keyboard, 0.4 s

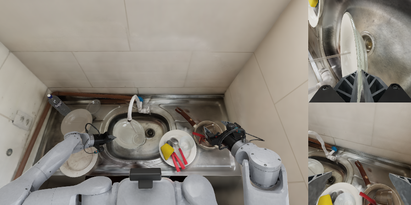R 263 672 254, -25 59 77, 95 0 31, 82. L -238 1018 305, 70 65 30, -59 76 -28, 5. Camera 1082, 1 88 48, 100 -1 0

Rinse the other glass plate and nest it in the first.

L> a73 r48 w1 i2 q11 l3 x5
